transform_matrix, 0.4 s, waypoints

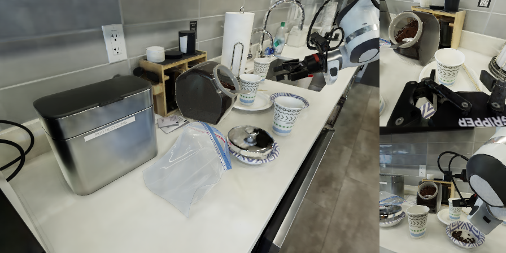R 662 -106 135, 57 75 -33, 80 -59 4, 88. Camera 84 562 408, 75 -38 -54, -45 -89 1
matrix: 0.168 0.804 0.570 0.662 0.290 -0.593 0.751 -0.106 0.942 0.039 -0.333 0.135; gripper: 0.088

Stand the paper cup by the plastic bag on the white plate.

matrix: 0.194 0.821 0.537 0.655 0.287 -0.571 0.769 -0.105 0.938 0.004 -0.346 0.133
